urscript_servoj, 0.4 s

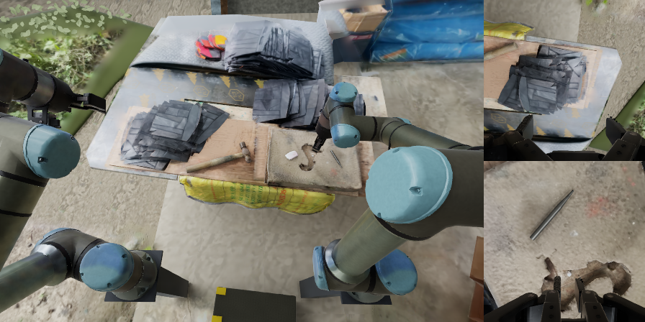R joints 87 -81 120 -129 -90 -62, 479 -279 74, 0 0 -100, -87 50 0, 19. L joints 73 -127 113 -103 -82 -15, 368 450 411, 47 0 -88, 0 100 0, 88. Camera -90 36 935, 50 -1 -86, 1 -100 2
servoj([1.5132, -1.4104, 2.0886, -2.2594, -1.5784, -1.0884]) # right
rq_move(199) # right
servoj([1.2663, -2.2190, 1.9662, -1.7970, -1.4337, -0.2544]) # left
rq_move(0) # left

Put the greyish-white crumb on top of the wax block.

servoj([1.5278, -1.3928, 2.0972, -2.2855, -1.5784, -1.1177]) # right
